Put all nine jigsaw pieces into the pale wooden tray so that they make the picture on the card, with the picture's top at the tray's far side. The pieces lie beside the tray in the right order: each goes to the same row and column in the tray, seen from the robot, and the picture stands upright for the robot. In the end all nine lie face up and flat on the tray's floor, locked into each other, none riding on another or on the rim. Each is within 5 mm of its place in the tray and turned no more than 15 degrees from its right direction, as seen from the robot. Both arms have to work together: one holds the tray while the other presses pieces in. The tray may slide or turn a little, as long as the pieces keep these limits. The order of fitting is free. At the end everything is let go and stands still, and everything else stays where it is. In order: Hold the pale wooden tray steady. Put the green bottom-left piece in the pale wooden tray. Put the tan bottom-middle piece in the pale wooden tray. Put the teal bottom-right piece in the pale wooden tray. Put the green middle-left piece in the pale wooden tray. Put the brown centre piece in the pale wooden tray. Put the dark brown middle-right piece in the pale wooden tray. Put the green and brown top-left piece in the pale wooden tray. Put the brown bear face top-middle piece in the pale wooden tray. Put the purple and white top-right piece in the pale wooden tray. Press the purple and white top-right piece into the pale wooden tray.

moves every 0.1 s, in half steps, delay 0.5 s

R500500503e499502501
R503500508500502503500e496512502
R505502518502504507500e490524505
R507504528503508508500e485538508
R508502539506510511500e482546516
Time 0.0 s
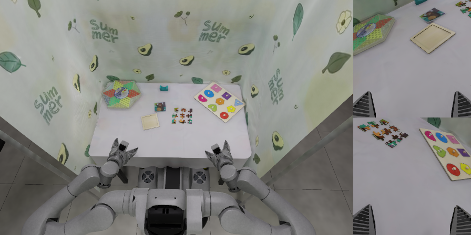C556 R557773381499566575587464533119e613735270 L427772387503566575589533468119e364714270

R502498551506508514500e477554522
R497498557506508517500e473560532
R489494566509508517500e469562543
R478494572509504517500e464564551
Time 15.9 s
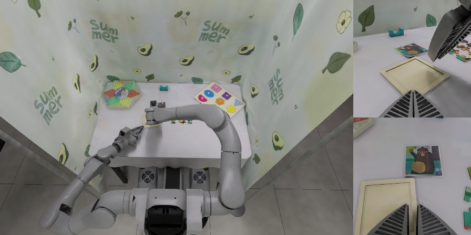C556 R467783438497586551600499507012e548684369 L445788424547542577585500448000e365731284

R592506505500512500500
R595506505500514503500
R591506507500516503500
R570506507500512500500
R550506505500510500500
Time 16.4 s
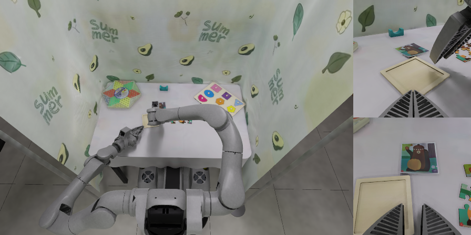C556 R472784437498587550600499506027e551683369 L445788424547542577585500448000e365731284

R529504504501506501500
R514502505
R507500504
R507500504
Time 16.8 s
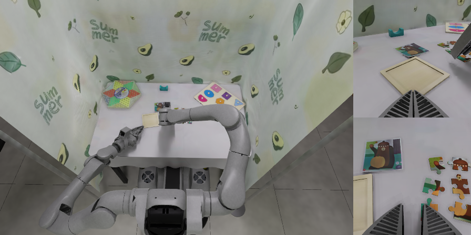C556 R488786437502587549600500497028e562682367 L445788424547542577585500448000e365731284

R507500504
R507500504
R506500503
R503500503
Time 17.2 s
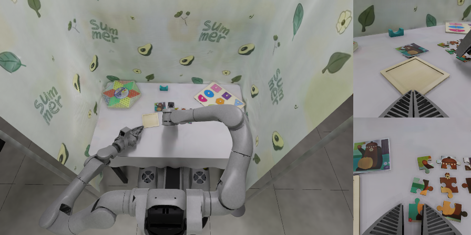C556 R492786437502587549600500495028e566682367 L445788424547542577585500448000e365731284

hold
hold
hold
R505502507500500500505
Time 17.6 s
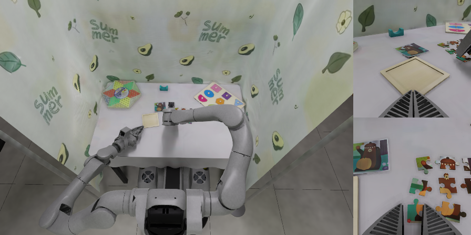C556 R493786437503587550600500494028e566682366 L445788424547542577585500448000e365731284

R508506515500500500505
R508510512
R503514506
R501512501
R500512497
R498510496
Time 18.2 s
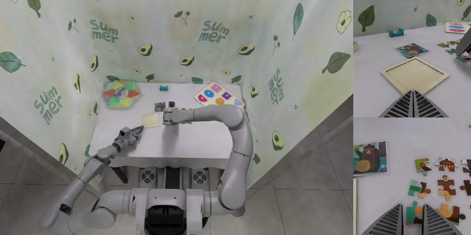C556 R494786439503586550600500494031e566682366 L445788424547542577585500448000e365731284

R498510496
R498508496
R500508494
R500506494
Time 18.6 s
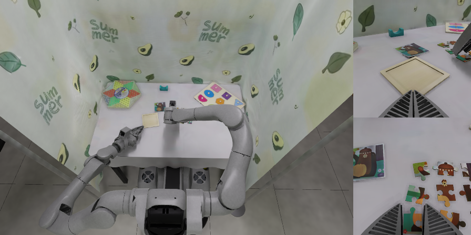C556 R495787441503586550600501493032e566683367 L445788424547542577585500448000e365731284

R498506496
R498506496
R498506496
R500504497
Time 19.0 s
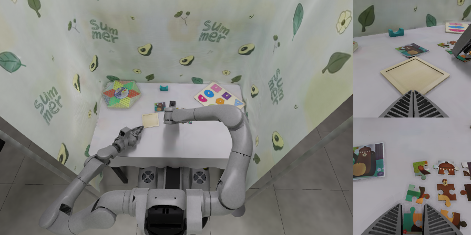C556 R495788441503586550600500494032e566683367 L445788424547542577585500448000e365731284

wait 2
R499502499499500499495
R499504499499500499495
R501502499500500500494
R501500499500500500494
R501500499500500500494
R501500499500500500494
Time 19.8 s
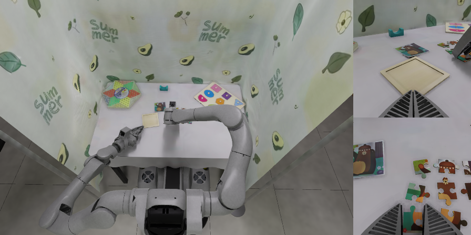C556 R495789441503587550600500494031e566683367 L445788424547542577585500448000e365731284

R500500500500500500494
R501500501500502500495
R501500501500502500495
R500500500500500500507
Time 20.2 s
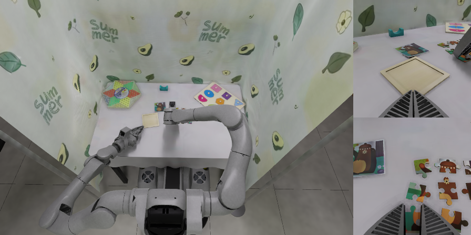C556 R494789440503587550600500495022e565684367 L445788424547542577585500448000e365731284

R500494500
R500486500
R479474497
R454466494500496500500
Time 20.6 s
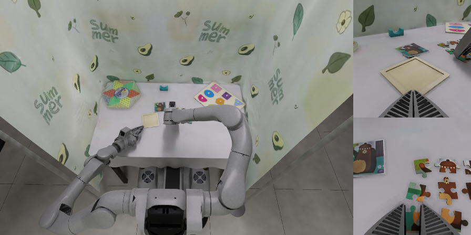C556 R494789440503587550600500494021e565683367 L445788424547542577585500448000e365731284

R410470492501486501500
R385480487500482500500
R366492481499480501500
R360500478499478501500
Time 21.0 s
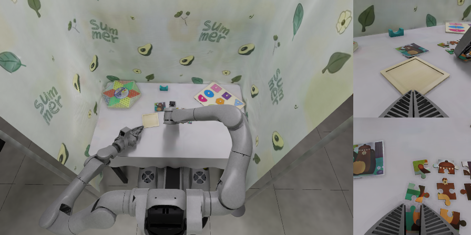C556 R494788440503587550600499494021e564683367 L445788424547542577585500448000e365731284

R372510478497478500500
R383516477497480500500
R414518481500488500500
R441518487500494500500e460538499
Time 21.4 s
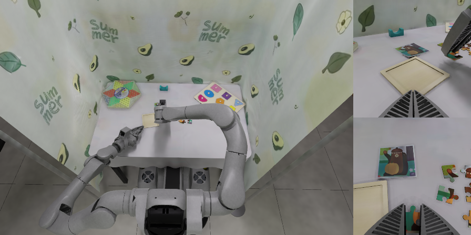C556 R477783439499586550600500502021e555683368 L445788424547542577585500448000e365731284

R469510493e483530501
R487512494
R494504497
R493502499
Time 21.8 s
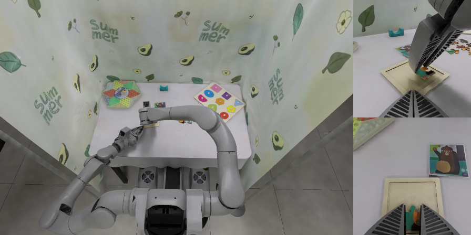C556 R454785436493587549599500514021e540688369 L445788424547542577585500448000e365731284

R493500499
R493500499
R494498500
R494498500
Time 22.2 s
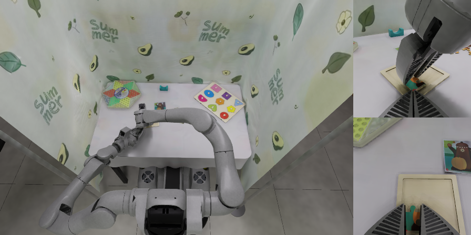C556 R450788435493587549599500516021e535692369 L445788424547542577585500448000e365731284

R494498500
R494498500
R496498499
hold
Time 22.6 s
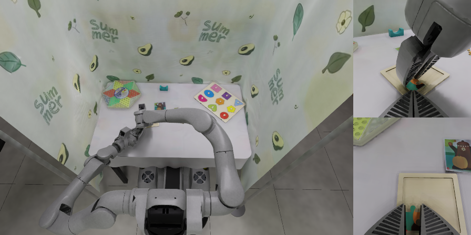C556 R449788435493587548599500516021e535693369 L445788424547542577585500448000e365731284

hold
hold
hold
R499500501
hold
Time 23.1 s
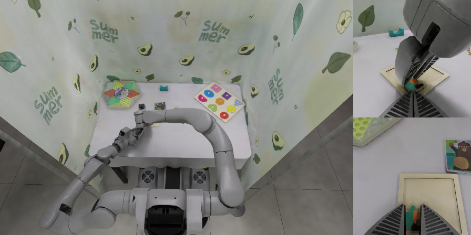C556 R449788435492587549599500516021e535693369 L445788424547542577585500448000e365731284

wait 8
R500500500500498500514
R500500500500498500508
hold
hold
R501496501
R501494501
R501494501
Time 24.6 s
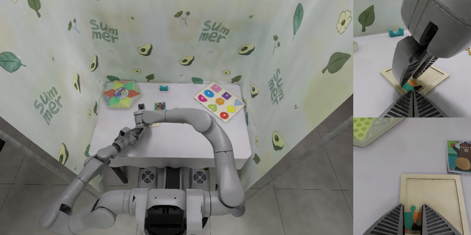C556 R448788435492587549599500517028e535693369 L445788424547542577585500448000e365731284

R501496501
hold
hold
R500498500500502500482
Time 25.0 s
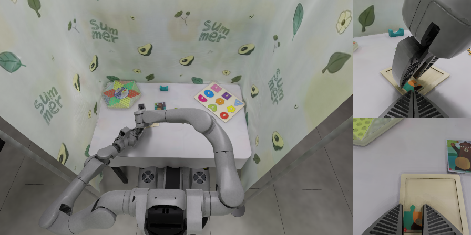C556 R448788435492587548599500517030e535693369 L445788424547542577585500448000e365731284

R500498500500502500482
R499502499500500500493
R500506500
R500508500
R500510500
R501508501
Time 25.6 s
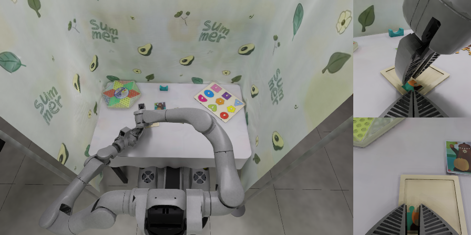C556 R449787435492587549599500517014e535692369 L445788424547542577585500448000e365731284

R503506503
R503506503
R503506503
R503506503
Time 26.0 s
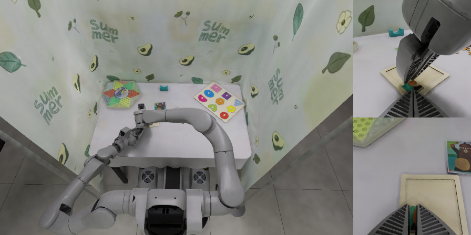C556 R448788435491587549599500517010e535693369 L445788424547542577585500448000e365731284

R503504503
hold
hold
hold
R501496499
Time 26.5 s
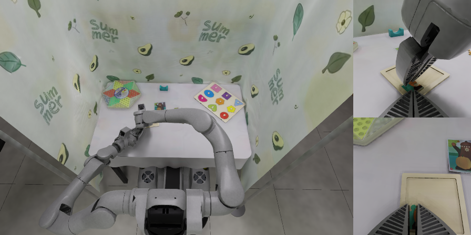C556 R448788435492587548599500517010e535693369 L445788424547542577585500448000e365731284

R501494499
R503490500
R501484501
R525482499500504500500
R548480495
R582476496500512503500
R609476499501520501500
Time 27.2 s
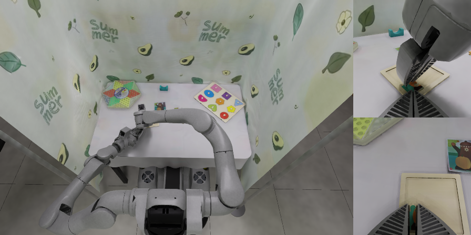C556 R449788435492587549599500517010e535693369 L445788424547542577585500448000e365731284

R627482500503526500500
R630488499503528500500
R633494496501528501500
R633496496501528501500
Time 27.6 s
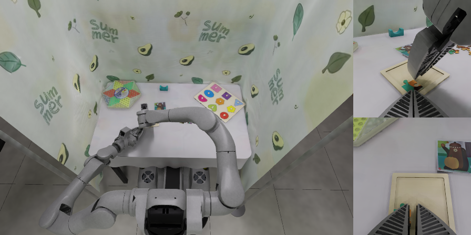C556 R455786434493587549599500515010e541690370 L445788424547542577585500448000e365731284

R622502497503528500500e561474480
R607508498503526500500e549480482
R575508498501518501500
R551506498500514503500
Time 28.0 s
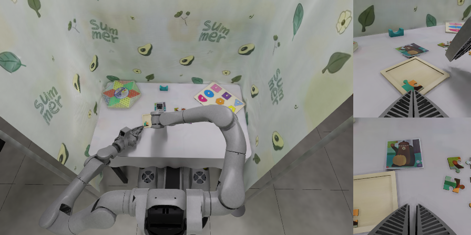C556 R480784434501586551600499498010e557684369 L445788424547542577585500448000e365731284

R525502499501508501500
R508500500
hold
hold
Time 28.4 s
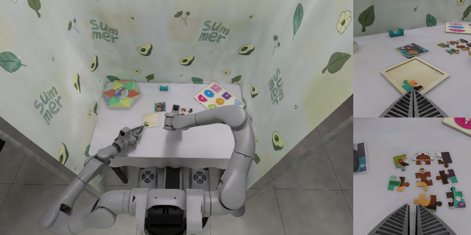C556 R503786433511585552598499481010e569681365 L445788424547542577585500448000e365731284

hold
hold
hold
R503502506500500500523
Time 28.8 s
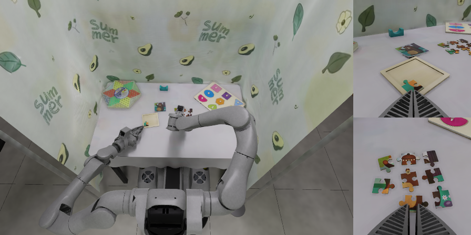C556 R508787433513585552597500476010e572681364 L445788424547542577585500448000e365731284

R503506511500500500523
R502508510500500500512
R500512506
R499510501e492492500
R499510501e492490500
R497504500
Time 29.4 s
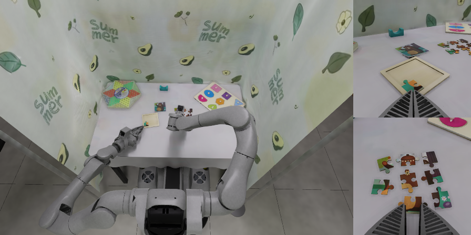C556 R508787434513584552597500475025e572681364 L445788424547542577585500448000e365731284

R499504499
R500504497
R500504497
R500504497
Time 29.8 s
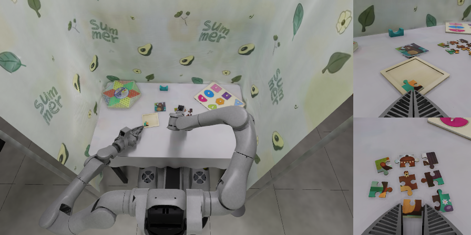C556 R509788435513584552597500476031e571681365 L445788424547542577585500448000e365731284

R500504497
R500504497
R500504497
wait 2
R500502500500500500495
R500502500500500500495
R500502500500500500494
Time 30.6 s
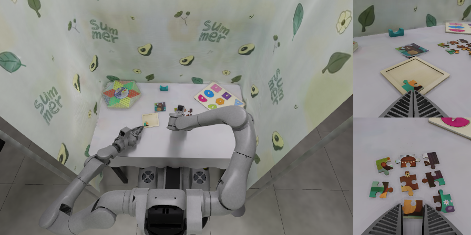C556 R509789436513584552597500476031e570681365 L445788424547542577585500448000e365731284

R500500500500500500494
R500500500500500500494
R500500500500500500494
R500500500500500500495
R500500500500500500495
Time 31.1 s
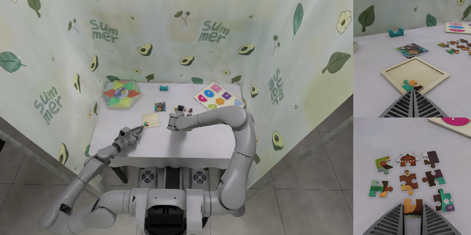C556 R509789435513585552597500476026e570681365 L445788424547542577585500448000e365731284

R500500500500500500507
hold
R500494500
R500486500
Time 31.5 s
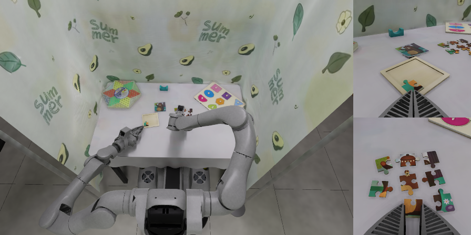C556 R509789435513585552597500476023e570681365 L445788424547542577585500448000e365731284

R480476498500496500500
R459468498500494500500
R425470497500484500500
R402476492500476500500
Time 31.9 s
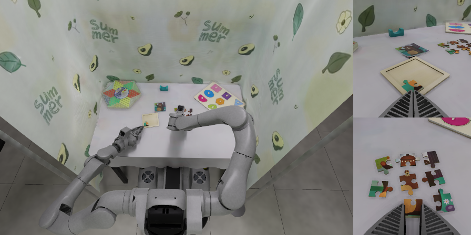C556 R509789435513585552597500476023e570681365 L445788424547542577585500448000e365731284

R383486489500470500500
R376494488500468500500
R372498486500468500500
R371500488500468500500
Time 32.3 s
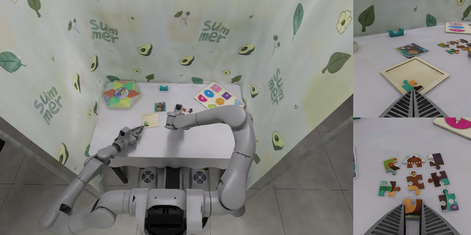C556 R504786435512585552598500478023e568679365 L445788424547542577585500448000e365731284

R389508488500470500500
R405516489500474500500
R433514490500484500500
R453510492500492500500
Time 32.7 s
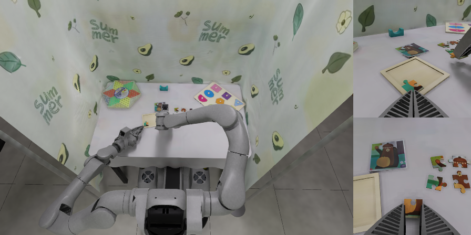C556 R481783433501585553600500498023e558679367 L445788424547542577585500448000e365731284

R474506496
R487504496
R493502499
R494500500
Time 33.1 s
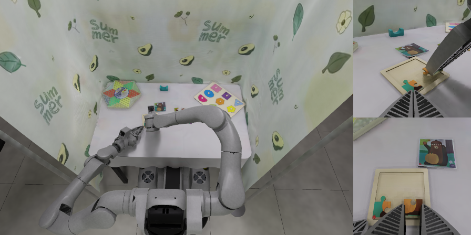C556 R461785432492585552599500515023e547683369 L445788424547542577585500448000e365731284

R496500502
R496500502
R497498503
R497498503
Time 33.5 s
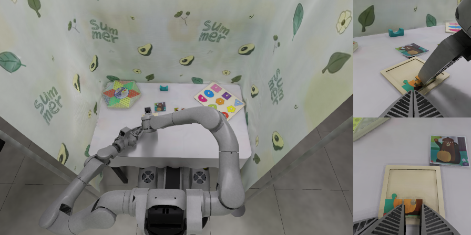C556 R457787431491585552599500517023e544685369 L445788424547542577585500448000e365731284

R497498503
R497498503
hold
hold
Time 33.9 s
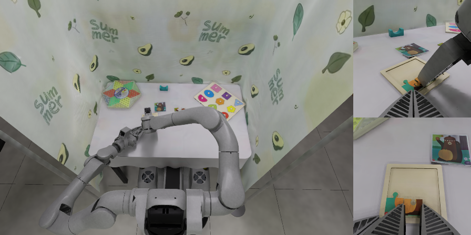C556 R457788430491585552598500518023e544685369 L445788424547542577585500448000e365731284

hold
hold
R500498500500500500514
R500498500500500500507
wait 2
R500496500
R500492500
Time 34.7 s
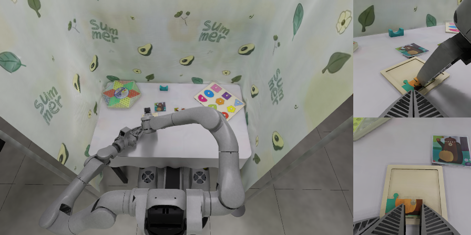C556 R457788431490585552598500518025e544685369 L445788424547542577585500448000e365731284

R500492500
R500496500
hold
hold
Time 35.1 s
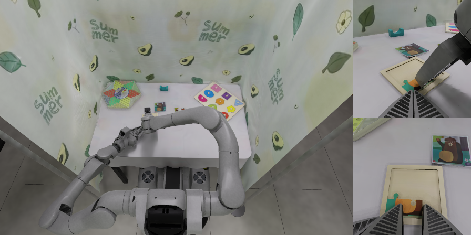C556 R457788431490585552598500518030e544685369 L445788424547542577585500448000e365731284

R500498497
R500498497
hold
hold
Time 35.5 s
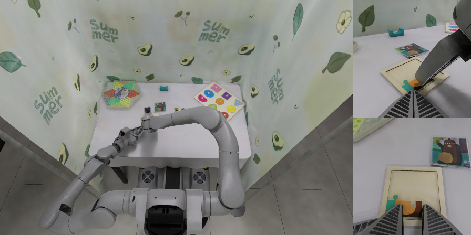C556 R457787431490585552598500518030e544685369 L445788424547542577585500448000e365731284

hold
R500500497500500500482
R500500497500500500482
R500504500500500500493
R499508501
R500510500
R500510500
R501508501
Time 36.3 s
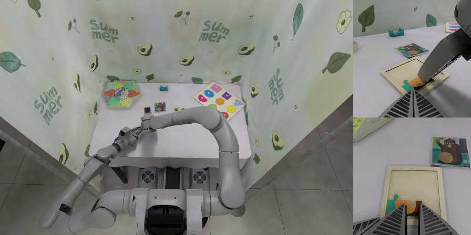C556 R457787431490585552598500518014e544685369 L445788424547542577585500448000e365731284

R501506501
R501506501
R501506501
R501506501
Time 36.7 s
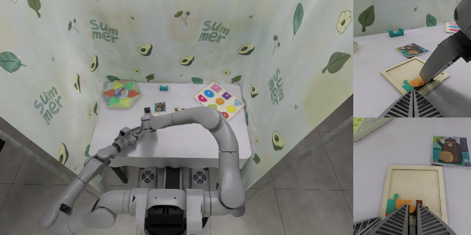C556 R457787431490585552598500518010e544685369 L445788424547542577585500448000e365731284

R501504501
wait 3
R500498500
R500494500
R500490500
